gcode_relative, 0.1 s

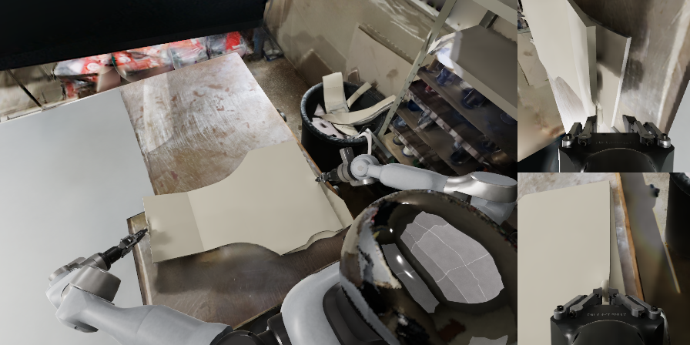R 500 -331 34, 49 19 -85, -8 -96 -26, 9. L 563 415 57, 49 -73 -48, 5 57 -82, 40. Camera 0 189 1119, 50 -23 -84, -42 -91 0

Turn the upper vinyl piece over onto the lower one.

T1 G91 G1 X-0.3 Y-2.6 Z-0.2 A-0.2 B0.0 C-0.1 S0.0
T2 G91 G1 X0.5 Y-1.4 Z-3.1 A0.2 B0.0 C-0.2 S39.8
